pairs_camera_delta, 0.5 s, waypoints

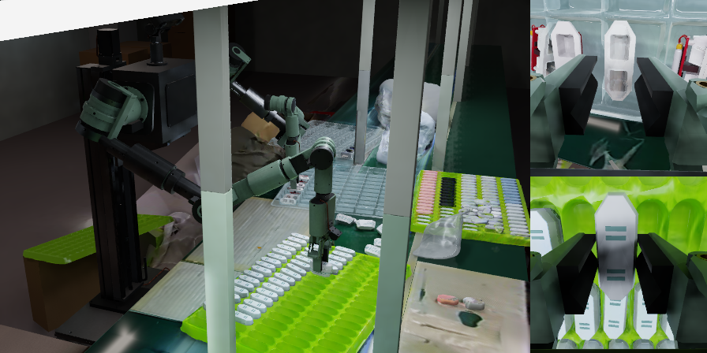R 152 238 1604, 0 94 34, -51 29 -81, 25. L 114 23 2248, 7 83 55, -27 55 -79, 25. Camera 846, 0 -94 -34

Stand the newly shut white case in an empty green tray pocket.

R: position x=-4 y=+15 z=+10 rotation rx=+1.0 ry=-0.1 rz=-1.3 grip=-10 | L: position x=+1 y=+9 z=+3 rotation rx=-0.1 ry=+0.2 rz=+0.8 grip=+2
